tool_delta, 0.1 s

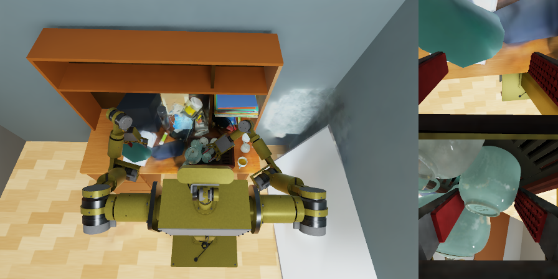R 14 1268 542, -68 68 -28, 55 22 -80, 56. L -401 1167 564, 8 100 1, 100 -8 -6, 83. Camera 1349, 2 88 47, 100 -2 0

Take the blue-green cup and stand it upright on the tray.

R498503489501501500495 L507557514481505525500
